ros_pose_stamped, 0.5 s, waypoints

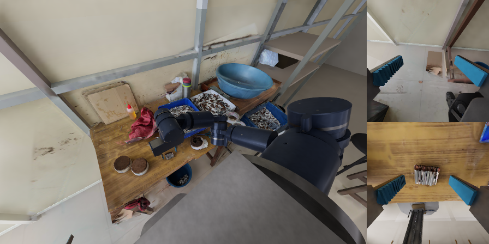R 419 -181 38, 0 0 -100, -12 -99 0, 76. L 414 424 -108, 72 -1 -69, 0 -100 1, 92. Base. Head -38 50. Camera 139 -50 656, 51 -41 -76, -62 -78 1
right_pose: {position: {x: 0.4185, y: -0.1806, z: 0.0380}, orientation: {x: 0.998, y: -0.062, z: 0.002, w: 0.001}}
right_gripper: {position: 0.0760}
left_pose: {position: {x: 0.4142, y: 0.4238, z: -0.1083}, orientation: {x: 0.920, y: 0.002, z: 0.392, w: 0.005}}
left_gripper: {position: 0.0916}
base: {forward: 0.0000, left: 0.0000, turn_left: 0.000}
head: {pan: -0.662, tilt: 0.870}

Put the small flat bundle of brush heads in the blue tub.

right_pose: {position: {x: 0.4203, y: -0.1808, z: 0.0347}, orientation: {x: 0.995, y: -0.098, z: 0.003, w: 0.000}}
right_gripper: {position: 0.0759}
left_pose: {position: {x: 0.4140, y: 0.4237, z: -0.1085}, orientation: {x: 0.919, y: 0.005, z: 0.393, w: 0.004}}
base: {forward: -0.0004, left: 0.0001, turn_left: 0.000}
head: {pan: -0.659, tilt: 0.868}
